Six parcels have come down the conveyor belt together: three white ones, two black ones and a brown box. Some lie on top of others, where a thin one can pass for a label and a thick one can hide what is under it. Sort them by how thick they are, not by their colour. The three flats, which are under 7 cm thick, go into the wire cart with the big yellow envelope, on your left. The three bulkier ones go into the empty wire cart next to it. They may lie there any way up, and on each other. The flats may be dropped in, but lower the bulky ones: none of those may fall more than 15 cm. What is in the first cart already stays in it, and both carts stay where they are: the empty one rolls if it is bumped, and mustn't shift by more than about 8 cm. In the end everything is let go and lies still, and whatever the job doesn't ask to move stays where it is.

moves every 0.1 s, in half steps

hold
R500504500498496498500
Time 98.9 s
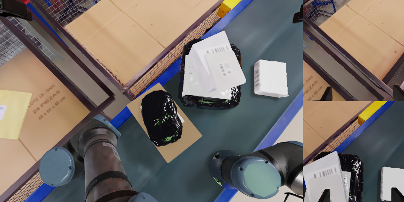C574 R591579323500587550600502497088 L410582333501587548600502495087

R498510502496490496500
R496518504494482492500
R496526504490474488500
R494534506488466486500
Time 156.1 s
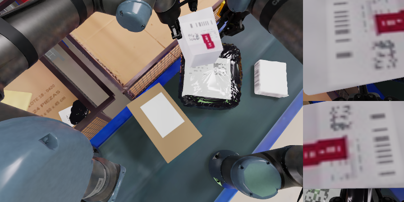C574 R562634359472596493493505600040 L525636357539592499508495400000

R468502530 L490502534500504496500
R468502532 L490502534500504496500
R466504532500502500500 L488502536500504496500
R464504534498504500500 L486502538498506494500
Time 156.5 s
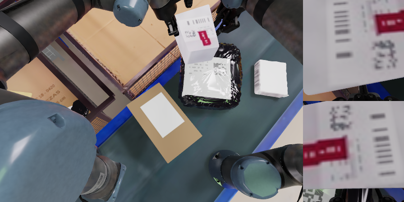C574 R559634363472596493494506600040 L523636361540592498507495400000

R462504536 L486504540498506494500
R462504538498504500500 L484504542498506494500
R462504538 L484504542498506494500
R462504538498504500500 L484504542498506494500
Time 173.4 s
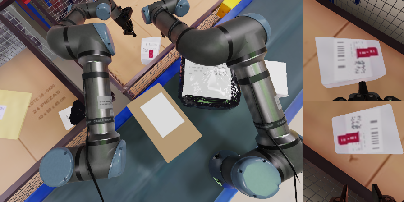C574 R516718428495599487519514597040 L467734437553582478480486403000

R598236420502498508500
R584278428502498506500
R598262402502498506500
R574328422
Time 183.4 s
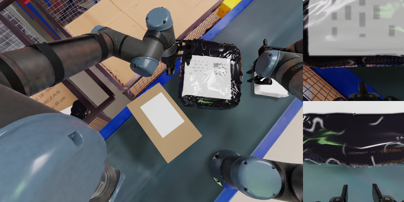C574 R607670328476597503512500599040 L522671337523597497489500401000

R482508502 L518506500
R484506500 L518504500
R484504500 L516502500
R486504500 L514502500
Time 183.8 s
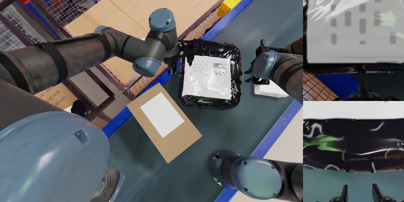C574 R605671328476597503512500599040 L524671337523597497489500401000

R486502500 L514502500
R488502500 L512502500
R488500500 L512500502
R490500500 L510500502
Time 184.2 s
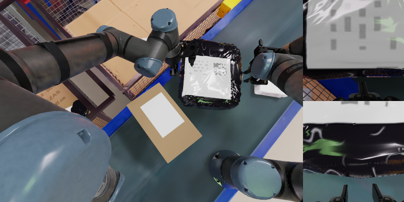C574 R604671328476597503512500599040 L526671337523597497489500401000

R490500500 L510500502
R490500500 L508500500
R490500502 L508500500
R490500502 L508500500
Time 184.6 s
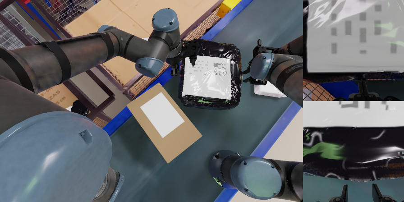C574 R602671328476597503512500599040 L527671337523597497489500401000

R490500502 L508500500
R490500500 L510502500
R492500500 L510502500
R492500500 L508502500
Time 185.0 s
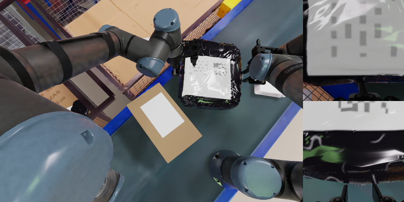C574 R602671328476597503512500599040 L527671337523597497489500401000

R494500500 L508500500
R496500500 L506500500
R496500500 L506500500
R496500500 L506500500
L504500500
L504500500
L504500500
L504500500
L504500500
L504500500
L504500500
L504500500
L504500500
R492498500 L508498500
R488496500 L512494500
R488484500 L512482500
R490472500 L512470500
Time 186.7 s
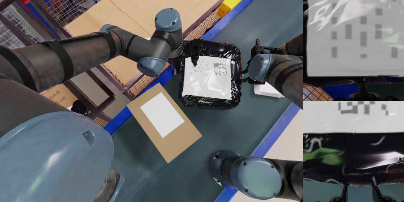C574 R601671328477597503512500599040 L528671336522597497489500401000

R490462502 L512460500
R490452504 L512450500
R490448504 L512446500
R490446504 L512444500
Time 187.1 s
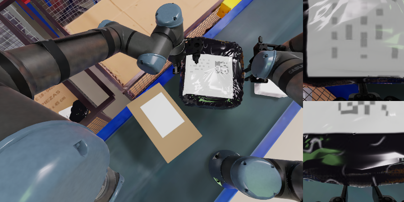C574 R601666328477597503512500599040 L528666336522597497489499401000

R490446504 L512442500
R490448504 L512444500
R490460504 L512456500
R490472502 L512468500
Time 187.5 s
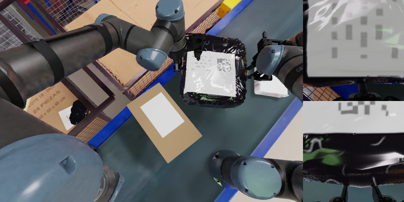C574 R601661328477597503512500599040 L528661336522597497489499401000

R490482502 L512478500
R490488502 L512486500
R490492504 L510488500
R490494504 L510490500
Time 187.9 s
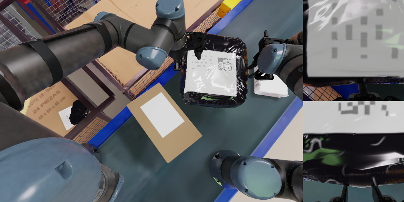C574 R601660328477597503512500599040 L528660336522597497489499401000

R490496504 L510492500
R490496504 L510492500
R490496504 L510492500
R490496504 L510492500
R490496504 L512492500
R490496504 L512492500
R490496504 L512492500
R490496504 L512492500
R490496504 L512492500
R484496514 L506492510
R478496524 L500492520
R472494534 L494492532
R466496542 L488494538
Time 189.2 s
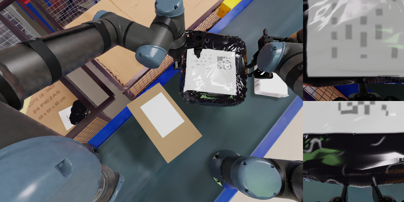C574 R600659330477597503512500599040 L527659338522597497489500401000

R464496544 L486494542
R464496546 L486494544
R464496548 L486494544
R464496548 L486494546
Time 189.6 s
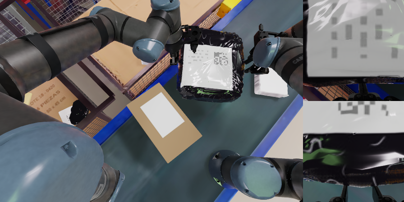C574 R598659334477597503512500599040 L525659342522598497489500401000

R468496538 L490494536
R466496536 L488496534
R464496534 L486496534
R460498536 L482494534
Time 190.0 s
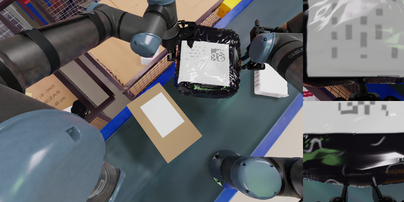C574 R595659339477597503512500599040 L522659347522597497489500401000

R456498538 L480494536
R454498538 L478494538
R454498540 L476494538
R454496540 L476494538500502498500
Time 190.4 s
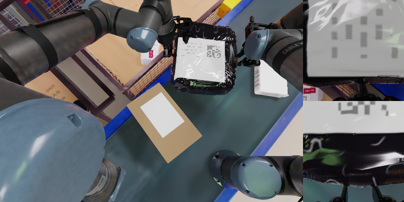C574 R592659343477597503512500599040 L518659351522598497489500401000

R454496540500500504500 L476494540
R460496532 L484494532
R458498530 L482494530
R456498528 L478494528
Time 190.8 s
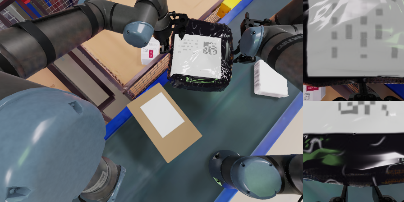C574 R588659347476597503513500599040 L514658356522598497489500401000

R452496530 L474494530
R448496530 L472494530500504498500
R446496532500500504500 L470496532
R446496532 L470496532
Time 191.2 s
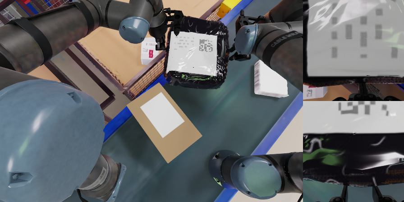C574 R584659349476597503513500599040 L511658359522598497488500401000

R446496532 L470496532
R444496532 L470496532
R452496526 L476496526
R452496526502500504500 L476496524
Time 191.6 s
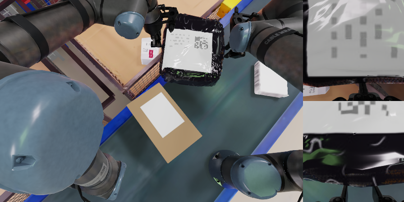C574 R579659353476597503513501599040 L506658363521598497487500401000

R450496526 L476494526
R448496528 L474494526500502498500
R446496530 L470494528
R444496530502502504500 L470494530
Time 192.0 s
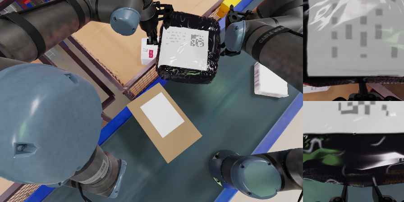C574 R575659356475597503514500599040 L501658366521598497487500401000

R444496530 L468496530500502500500
R442496530 L468496530
R442496530 L468496530
R452496526 L476496524
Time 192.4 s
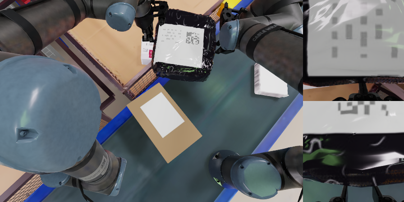C574 R570659359475597504515500599040 L497657369521598497487500401000

R452496526 L476496524
R450496526500500504500 L476496524500502498500
R448496528 L474496526
R446494528 L470496528
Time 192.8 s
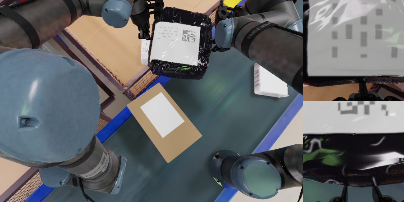C574 R566659361475597504515500599040 L493657371520598497486500401000

R444494530 L470496530500504498500
R442494530502500506500 L468496530
R442494530 L468496530
R442496530 L468498530
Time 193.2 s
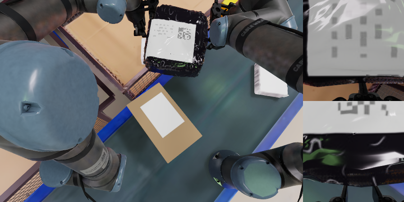C574 R561659364474596504516500599040 L488657375520598497485500401000

R450494524 L478498524
R450494526 L478498524500502500500
R450494526 L476498524
R448494528 L474498526
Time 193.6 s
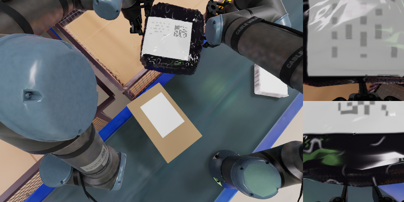C574 R557659367473596504516500599040 L484656378520598497485500401000

R444494528500500504500 L470498528
R442494530 L468498528
R440494530 L468496530
R440494530 L468496530500502500500
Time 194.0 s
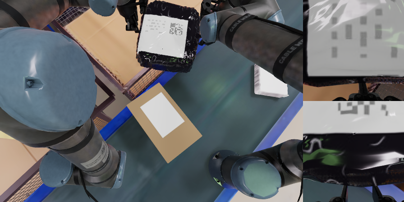C574 R552659370473596504517500599040 L480656382519598497485500401000

R440494530502500504500 L468496530
R450494522 L478498522
R450494524 L478498522
R448494524 L476498524
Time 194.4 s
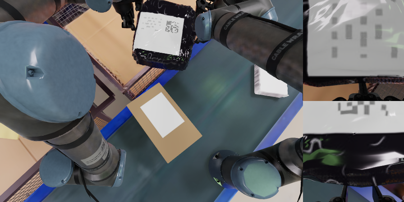C574 R549659373473596504517500598040 L476656384519598497484500401000

R446494526502500504500 L474498526500502498500
R442494528 L470498528
R440494530 L468498528
R440494530500500506500 L468498530500504498500
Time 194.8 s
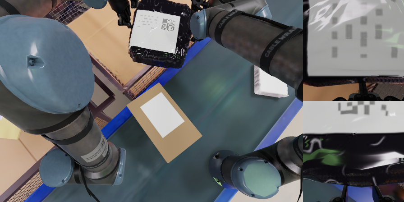C574 R544659376472596505518500598040 L471656388518598497484500401000

R440494530 L468498530
R440494530 L468498530
R450494524 L478498522
R450494524 L478498522
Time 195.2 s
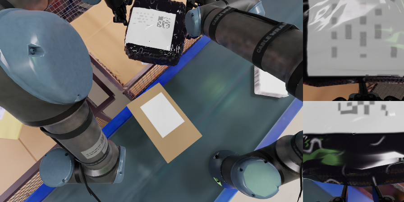C574 R539659379471596505518501598040 L466655391518598497483500401000

R448494524 L478498522
R446494526 L476498524500502500500
R442494526502500504500 L472498526
R440494528 L470498528
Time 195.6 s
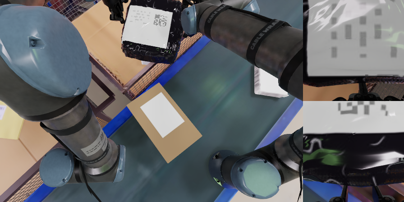C574 R535659381471596505519501598040 L463655394518598497483500402000

R438494528 L468498530
R438494530 L468498530
R438492530 L468498530
R448492524 L478500522
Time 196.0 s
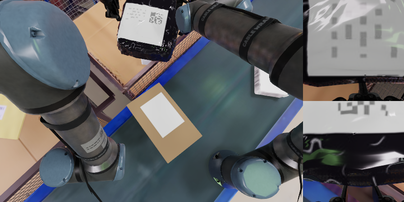C574 R531659384471595505519501598040 L458655397517598497482500402000

R448492522502500504500 L478500522500502498500
R448494522 L478500522
R444494524 L474500526500504500500
R440494528 L472498528
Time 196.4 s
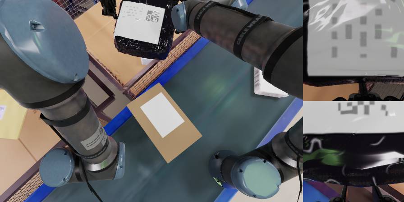C574 R526659387470595506520500598040 L454655401517599497482500402000

R438492528 L470498530
R438492530502500506500 L470498530
R438492528 L470498528
R438492528 L468500528
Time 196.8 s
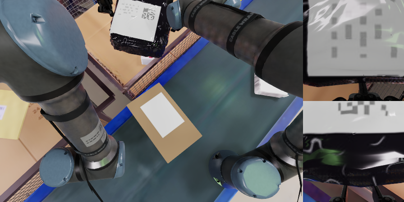C574 R522659390470595506520500598040 L450654404516599497481500402000

R446492522 L476500522
R446494524 L478502522
R446496524 L478504522
R444498526 L476504526498502498500
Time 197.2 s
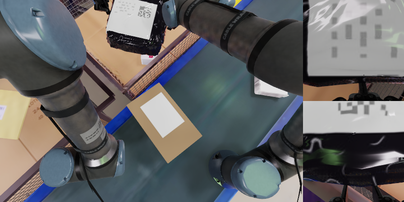C574 R518659392469595506521500598040 L446654407516599497481500402000

R442498526 L474506528
R438498528500500504500 L472506528
R438498528 L470506530500504500500
R438498528 L470506530
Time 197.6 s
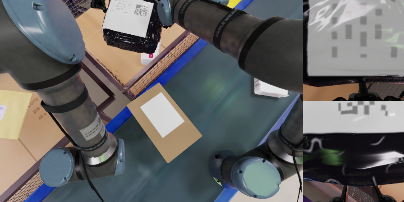C574 R513660395469595506521500598040 L441654410516599497481500402000

R438498528 L470506530
R446498522 L478506522
R446502522 L478510522
R448508522 L480516522
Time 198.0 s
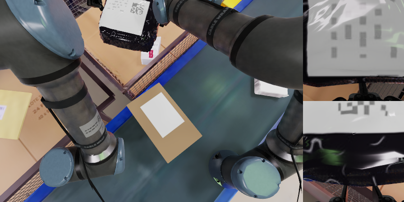C574 R508661399468595506521501598040 L436655414515599497480500402000

R448512524502500504500 L480520524
R446516526 L478522526
R444516526 L476524526
R444518528 L476526526
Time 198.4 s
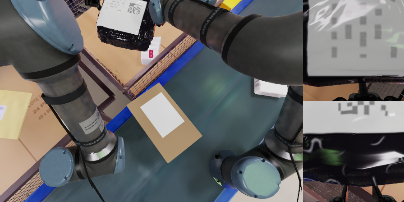C574 R505663401468595506522501598040 L433657416515599497480500402000

R444518528 L476526526
R450512524 L482522522
R454516522 L486526520498502500500
R456520520 L488530520
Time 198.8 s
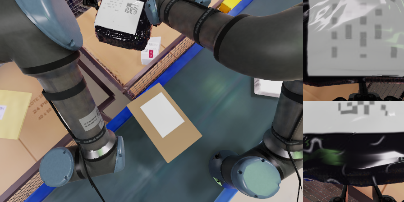C574 R501666404468594507522501598040 L429660420515599497480500402000

R456526520 L490536518
R456528522 L490540520
R456530522 L488542520
R456532522 L488542520
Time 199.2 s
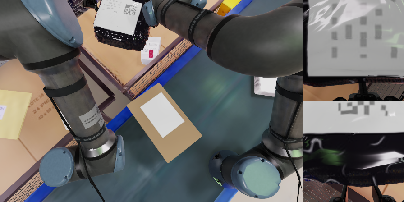C574 R498670406468594507522501597040 L427664422514599497479500402000

R456532522 L488542520
R456532522 L488542520
R462524518 L494534516
R462524518 L494536514
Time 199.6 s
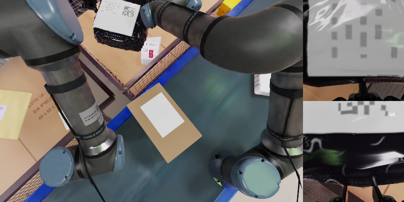C574 R496675409468594507522501597040 L424669424514599497479500402000

R464526516 L496536514
R464530516 L496540514
R462532518 L496544516
R462534518 L494546516
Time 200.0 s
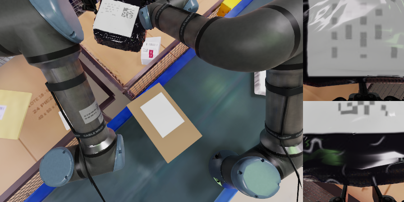C574 R494679410468594507522501597040 L422673426514599497479500402000

R462536520 L494546516
R462536520 L494546516
R462536520 L494548516
R464528516 L498540514
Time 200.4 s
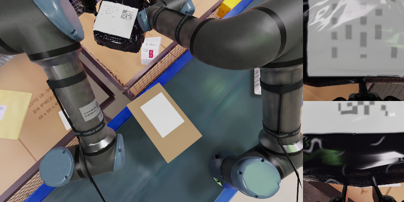C574 R492684412468594507522501597040 L420678428514599497479500402000

R464528516 L498540514
R464528516 L496540514
R464530516 L496542514
R462532518 L494544516
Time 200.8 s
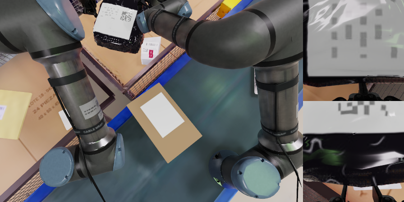C574 R490689414468594507522501597040 L418682430514599497479500402000

R462534518 L494546516
R462534518 L494548516
R462536518 L494548516
R462536518 L494548516
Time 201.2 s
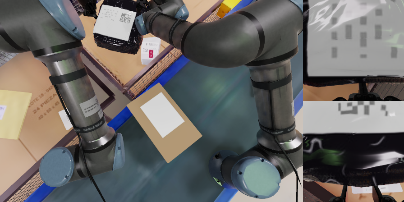C574 R488694416468594507522501597040 L416688432514599497479500402000

R464528516 L498540514
R464528516 L498540514
R464528516 L498540514
R464530516 L496542514
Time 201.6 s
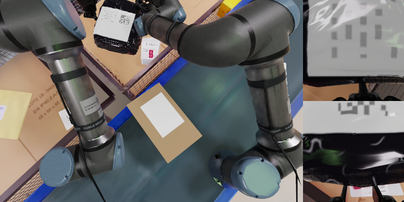C574 R486698418468594507522501597040 L415691434514599497479500402000

R464532516 L496546514
R462534518 L494546514
R462534518 L494548516500502500500
R462536518 L494548516
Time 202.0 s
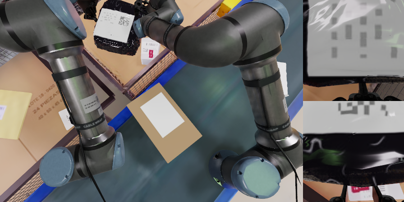C574 R484703420468594507522501597040 L413697436514599497479500402000

R462536518 L494548516
R466528516 L498542512
R466528516 L498542512
R466528516 L496542512
